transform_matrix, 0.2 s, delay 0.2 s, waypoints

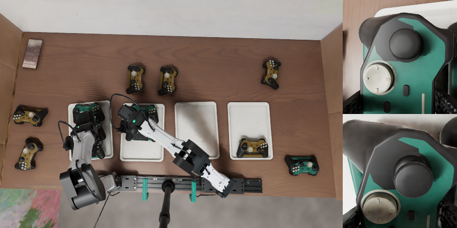R 249 139 52, -7 10 -99, 100 -1 -7, 63. L 155 388 59, -28 38 -88, 96 12 -25, 65. Camera 142 8 1147, 17 -1 -99, 2 -100 1
right matrix: 0.020 0.998 -0.067 0.249 0.995 -0.014 0.096 0.139 0.095 -0.068 -0.993 0.052; gripper: 0.063
left matrix: -0.006 0.961 -0.278 0.155 0.917 0.116 0.382 0.388 0.400 -0.252 -0.881 0.059; gripper: 0.065

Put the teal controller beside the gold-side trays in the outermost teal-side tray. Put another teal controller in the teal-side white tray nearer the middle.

right matrix: 0.009 0.997 -0.076 0.250 0.994 -0.001 0.114 0.140 0.113 -0.077 -0.991 0.047; gripper: 0.022
left matrix: -0.008 0.958 -0.286 0.155 0.919 0.119 0.375 0.388 0.393 -0.260 -0.882 0.059; gripper: 0.023
